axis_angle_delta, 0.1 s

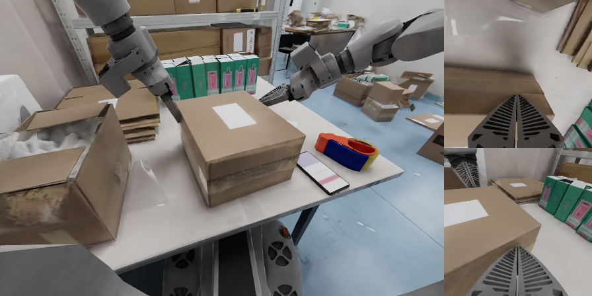R 338 -103 890, 26 78 -57, 96 -24 12, 0. L 241 155 897, 26 -25 -93, 86 50 10, 0. Base. Camera -233 27 1162, 78 0 -63, -1 -100 -2

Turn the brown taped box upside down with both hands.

right position: -0.1 -0.2 -0.2; rotation: 0.25 0.89 0.37 0.3
left position: 0.2 -0.1 0.1; rotation: -0.76 -0.50 -0.42 0.6
base: 0.0 0.0 0.0
